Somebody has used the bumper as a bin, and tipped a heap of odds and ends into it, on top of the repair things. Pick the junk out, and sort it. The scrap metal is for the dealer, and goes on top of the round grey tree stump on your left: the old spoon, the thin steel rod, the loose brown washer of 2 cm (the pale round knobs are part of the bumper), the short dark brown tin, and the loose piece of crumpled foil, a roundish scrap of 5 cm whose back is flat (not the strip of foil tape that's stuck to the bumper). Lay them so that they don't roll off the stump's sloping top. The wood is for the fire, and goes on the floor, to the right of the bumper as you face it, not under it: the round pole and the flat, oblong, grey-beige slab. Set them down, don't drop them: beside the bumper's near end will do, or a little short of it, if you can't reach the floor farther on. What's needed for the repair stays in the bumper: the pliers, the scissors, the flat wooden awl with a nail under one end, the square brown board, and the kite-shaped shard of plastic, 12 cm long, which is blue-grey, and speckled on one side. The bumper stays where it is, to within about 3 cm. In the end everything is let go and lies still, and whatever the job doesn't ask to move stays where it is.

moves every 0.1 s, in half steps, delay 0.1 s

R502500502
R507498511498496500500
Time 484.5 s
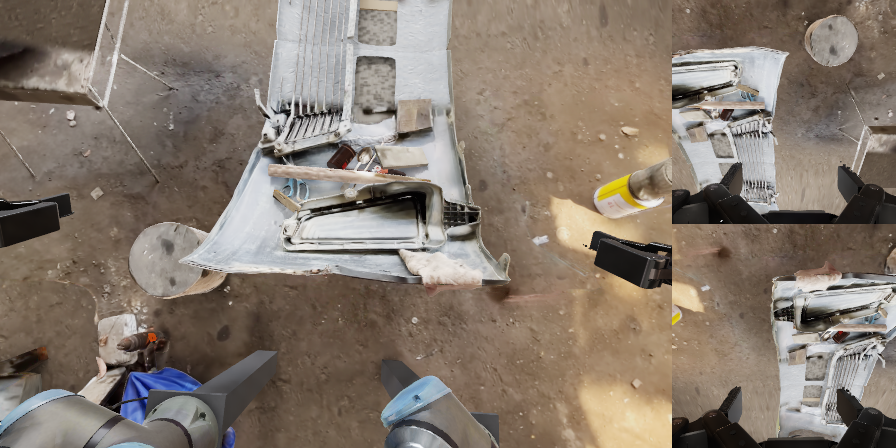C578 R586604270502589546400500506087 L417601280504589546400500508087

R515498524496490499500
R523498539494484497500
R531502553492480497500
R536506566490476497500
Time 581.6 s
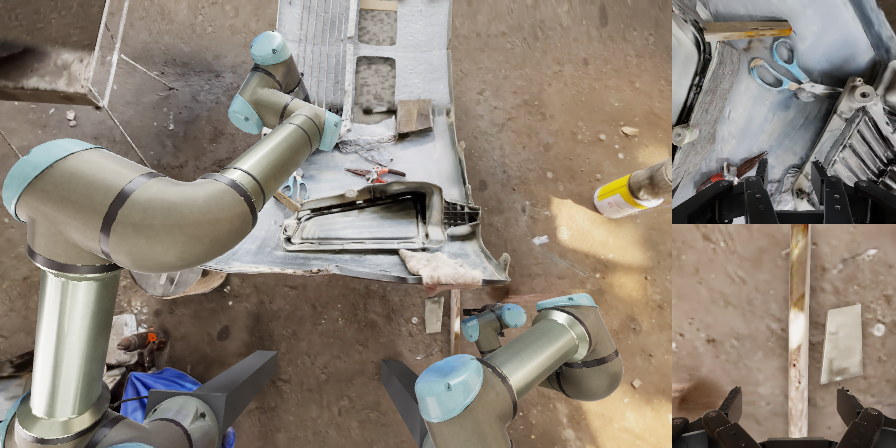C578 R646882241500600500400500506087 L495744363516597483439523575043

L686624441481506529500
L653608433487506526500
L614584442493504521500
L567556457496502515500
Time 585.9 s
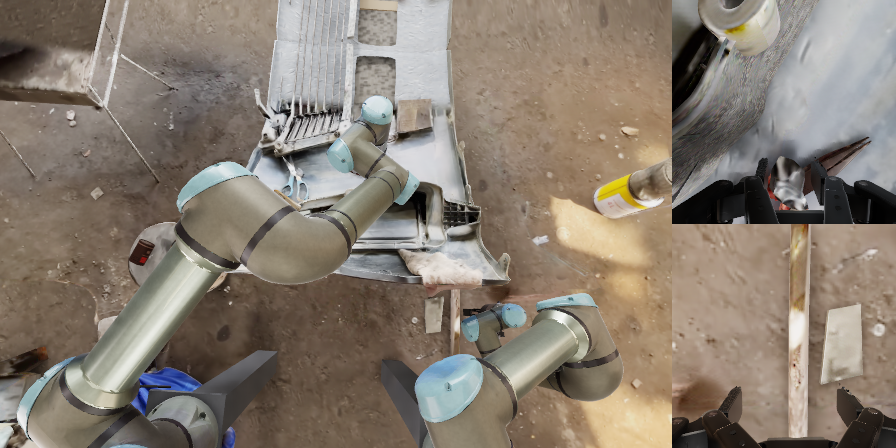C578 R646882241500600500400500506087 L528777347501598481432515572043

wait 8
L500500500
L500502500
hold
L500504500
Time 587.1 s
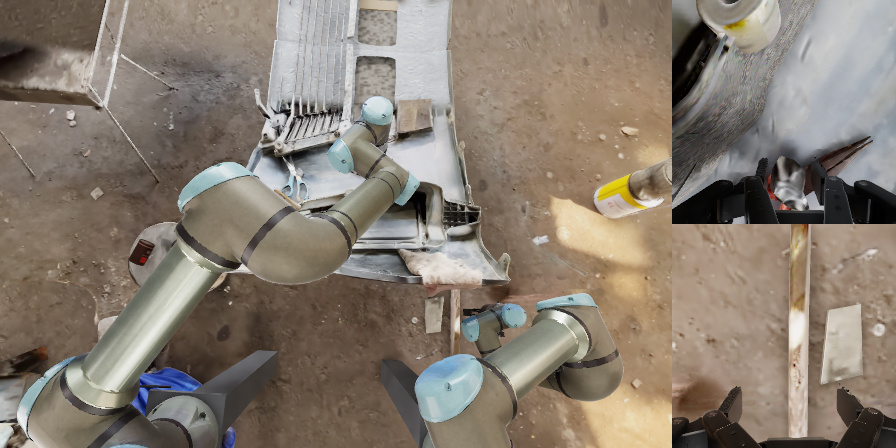C578 R646882241500600500400500506087 L528777347502598482432515572043

L500504498
L500504498
L500504498
L498504498
L498506498
L498504498
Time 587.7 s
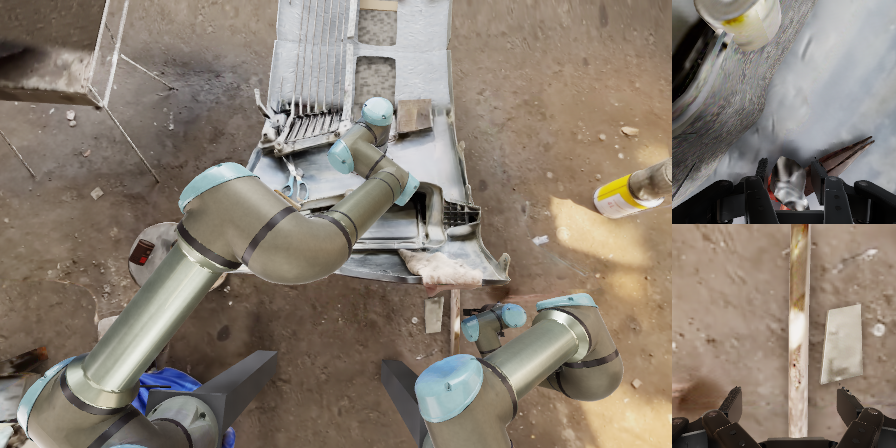C578 R646882241500600500400500506087 L529778347502598482432515572043

L498506498
hold
L500504500
hold
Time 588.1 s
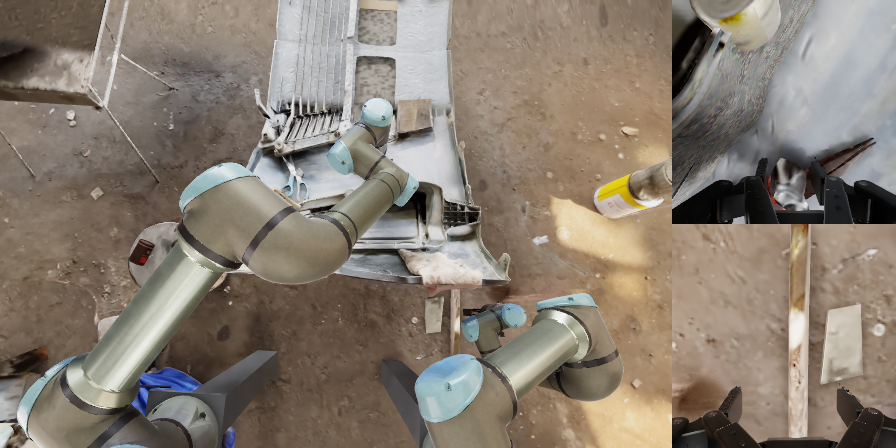C578 R646882241500600500400500506087 L528778347501598482432515572043

hold
hold
hold
L500500498500498500460
L500500498500498500460
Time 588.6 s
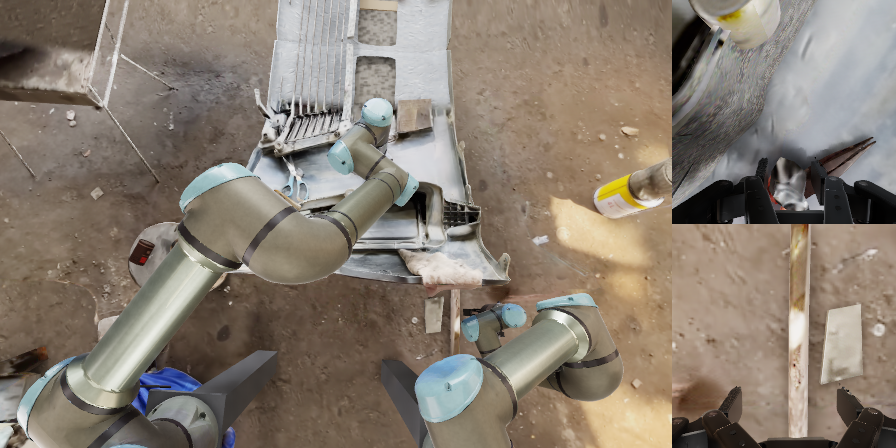C578 R646882241500600500400500506087 L529778347502598482432515572042

L498500498502498500460
L498498500500500500467
L498498502500500500467
L498498500500500502467
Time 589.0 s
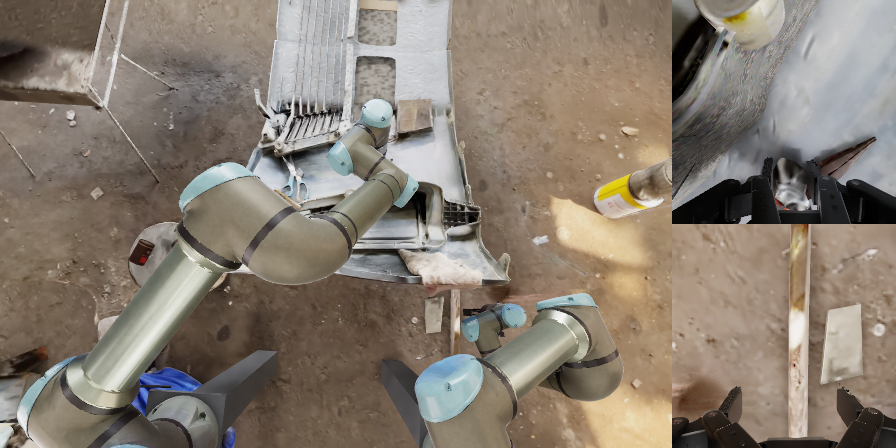C578 R646882241500600500400500506087 L529778347502598482432515572034

hold
hold
hold
hold
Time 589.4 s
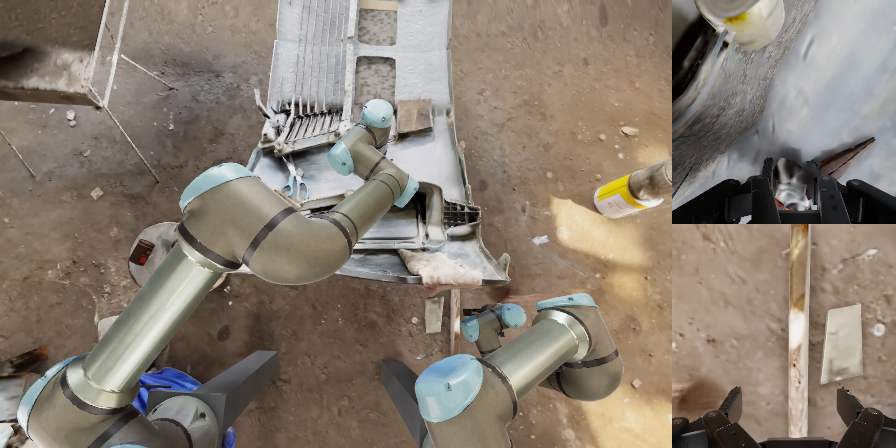C578 R646882241500600500400500506087 L528778347501598482432514572034

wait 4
L500480502
L500462504
L497438510
L496426515
L471410524503502496490
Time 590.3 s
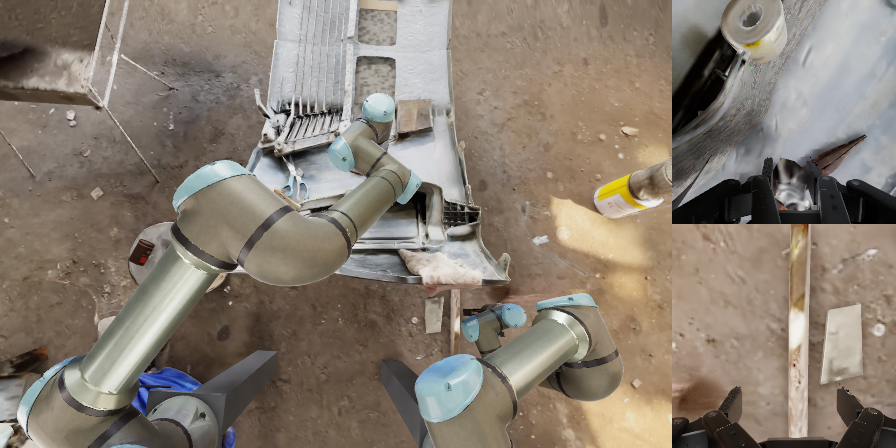C578 R646882241500600500400500506087 L528769348501598482432514572034

L447402529507502491490
L418406534510502485490
L409416533512502482490
L399422533514502482490
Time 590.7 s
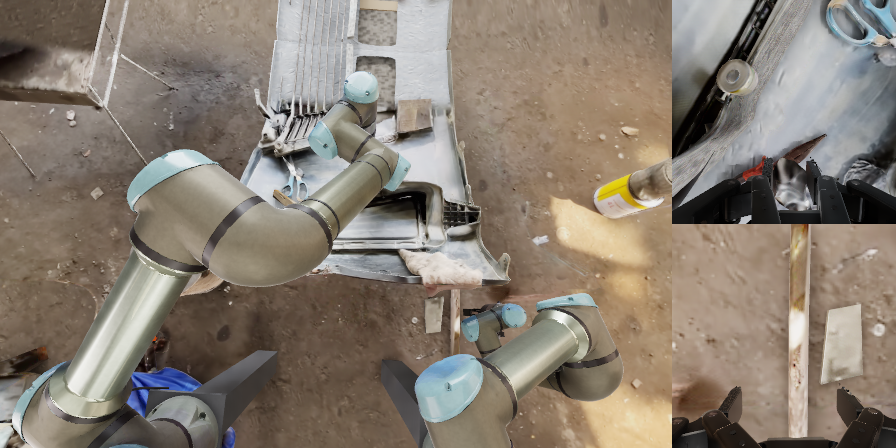C578 R646882241500600500400500506087 L516752354509599487434515574034

L399422533514502482490
L399422533514502482490
L399424533514502482490
L399424533516502482490
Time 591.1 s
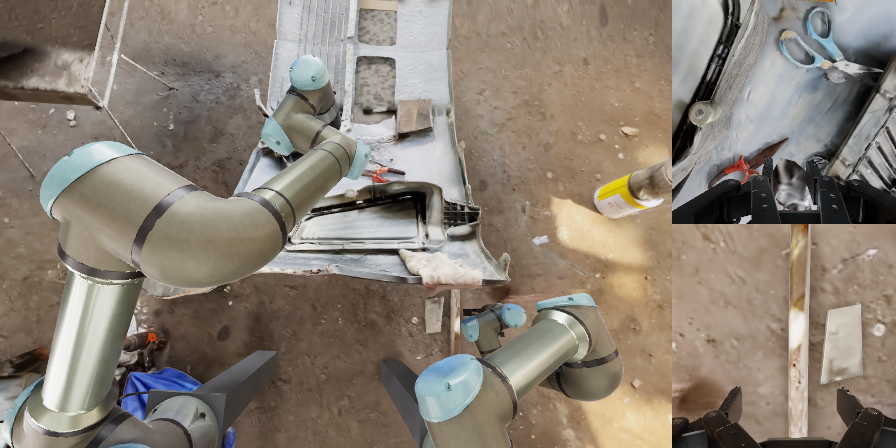C578 R646882241500600500400500506087 L497738359519598496437516576034

L399422533516502482490
L405426530514502482490
L411432527512502484490
L432448522508502487490
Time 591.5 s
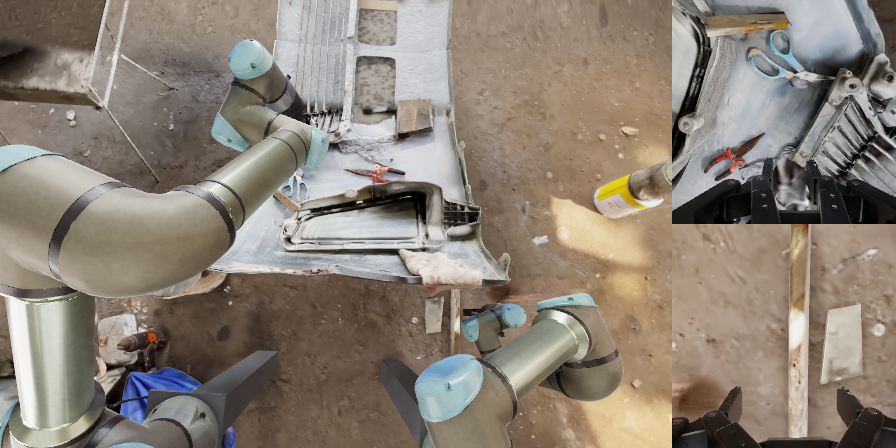C578 R646882241500600500400500506087 L480725365530595504439515578034

L450462516507502491490
L477480509503500496490
L488490503
hold
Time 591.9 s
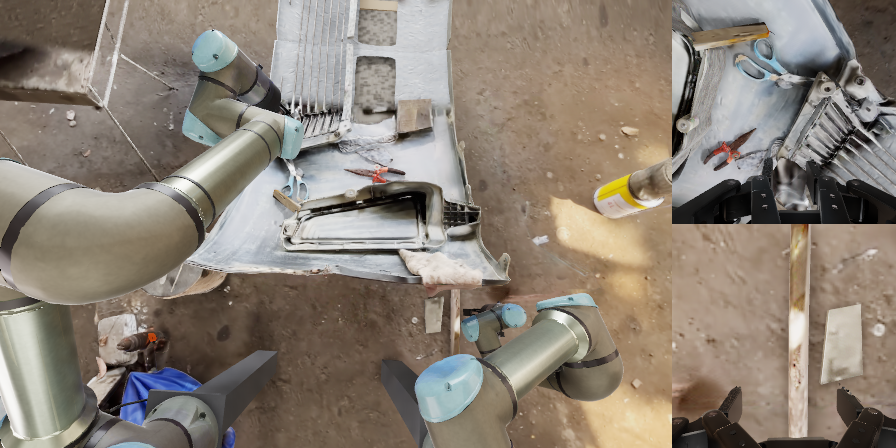C578 R646882241500600500400500506087 L473720367534594507440515579034

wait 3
L481516506
L422562522500494504490
L339630536503488510490
L254698534502482518490
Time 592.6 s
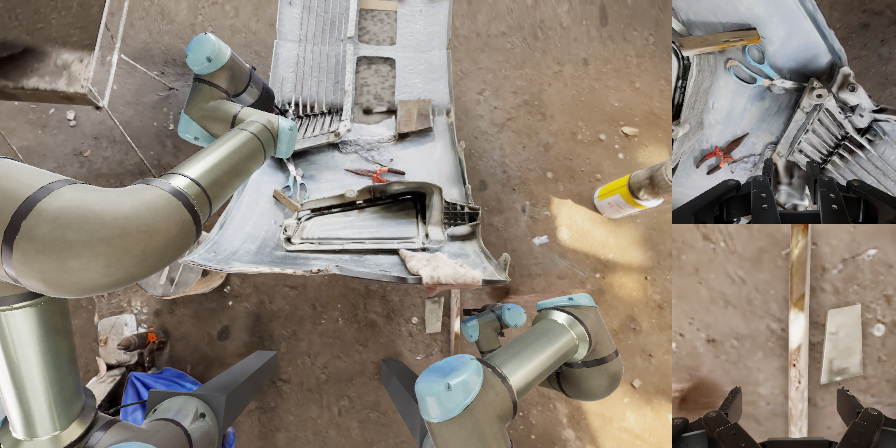C578 R646882241500600500400500506087 L461729370531595509438513577034

L321644516502488514490
L284670495500484514490
L229712459500480518490
L259688459498482516490
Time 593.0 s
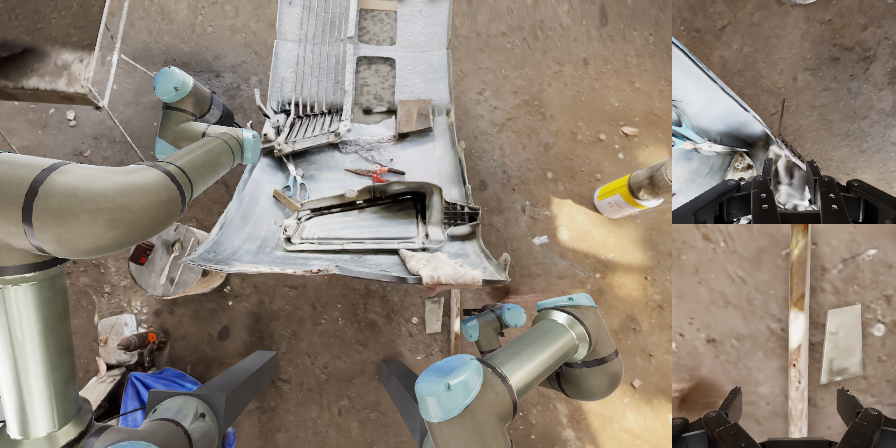C578 R646882241500600500400500506087 L417764371520597513428506570034

L262690419496484517490
L238714373494482517490
L270688383496484515490
L305672357494484515490
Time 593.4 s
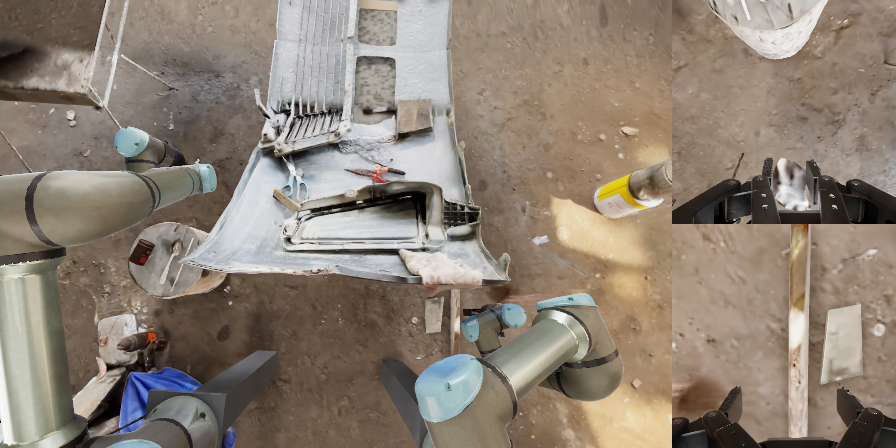C578 R646882241500600500400500506087 L371801351508599511421499561033

L316672329492484515490
L340652345492486513490
L388618361493490509490
L412598372495490507490
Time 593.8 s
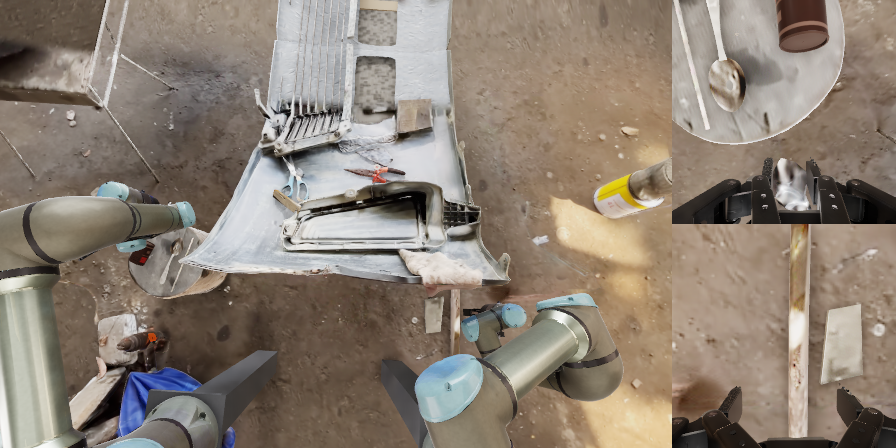C578 R646882241500600500400500506087 L346823328500600508417495555033

L413598370493490507490
L467544442496496502490
L494514485
L500504496
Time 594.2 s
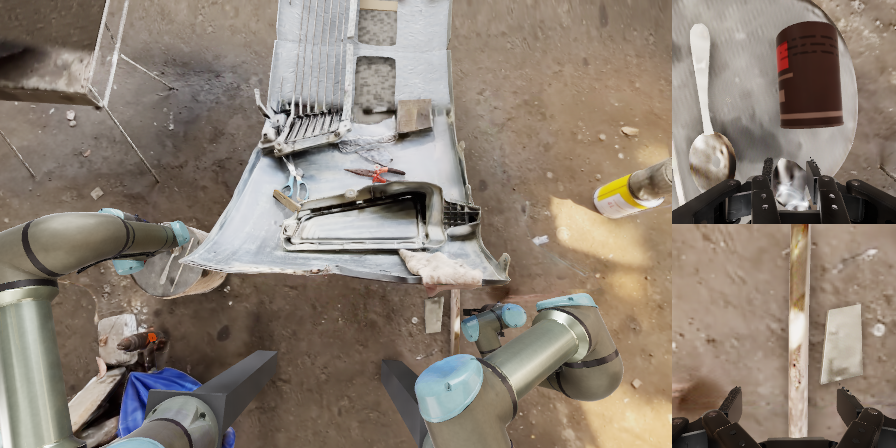C578 R646882241500600500400500506087 L335835312497600505414495552033

L500504498
L500504498
L502504498
L502504498
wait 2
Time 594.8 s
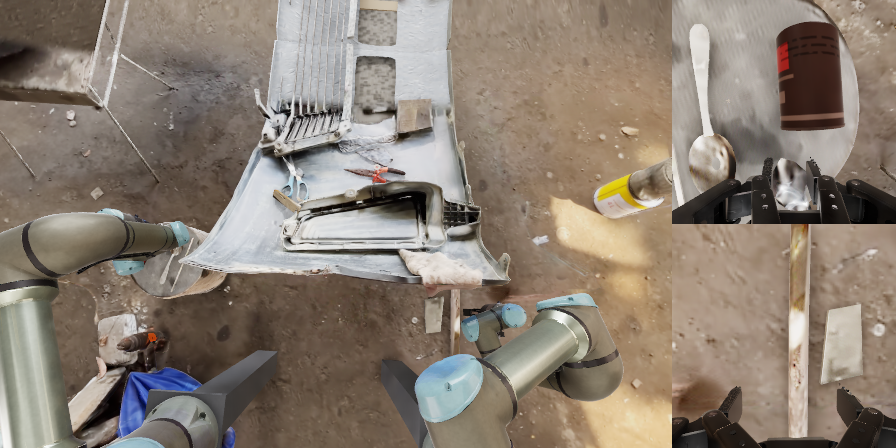C578 R646882241500600500400500506087 L335836311497600505414495552033

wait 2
L502510500
L502522502
L502520502
L500512502
hold
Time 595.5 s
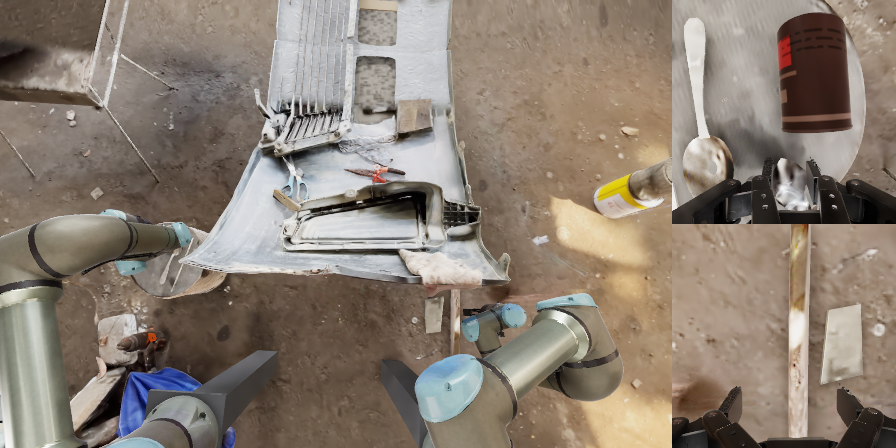C578 R646882241500600500400500506087 L335839311497600505414495552033

L500504502
L500502500500500500514
L500502500500500500511
L500500500500500500511
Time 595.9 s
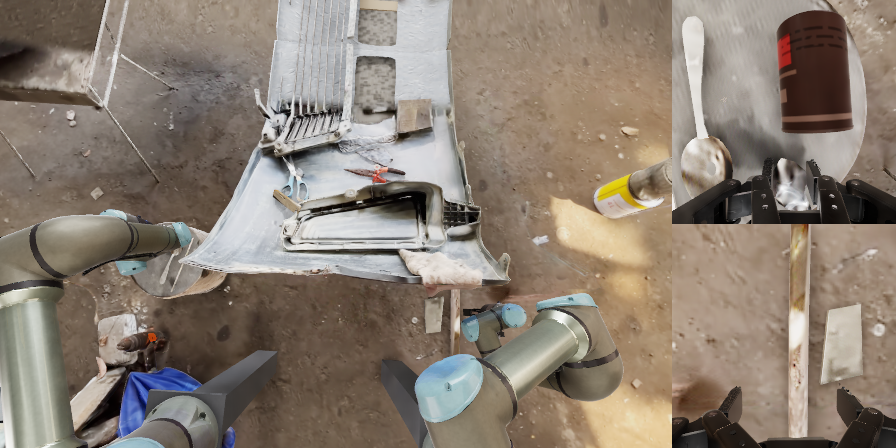C578 R646882241500600500400500506087 L335839312497600505414495552039

L500500500500500500505
hold
hold
hold
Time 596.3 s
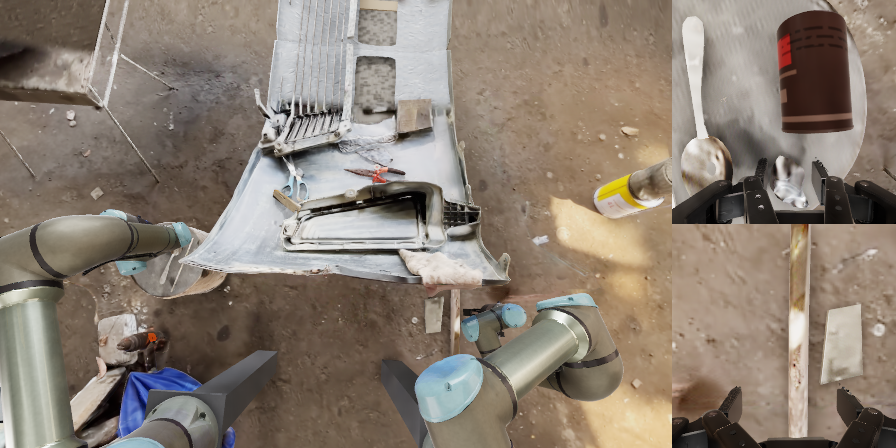C578 R646882241500600500400500506087 L335839312497600505414495552044

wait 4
L500480500
L502460500
L502428502
L502412504
L522398515500494498500
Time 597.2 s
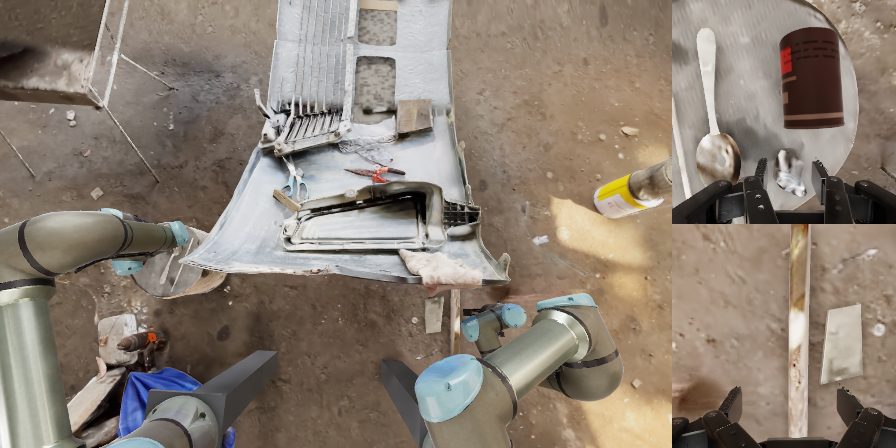C578 R646882241500600500400500506087 L336829311497600505414495552044

L542392529499488494500
L564396544499482492500
L573402549499480490500
L579410553497478490493
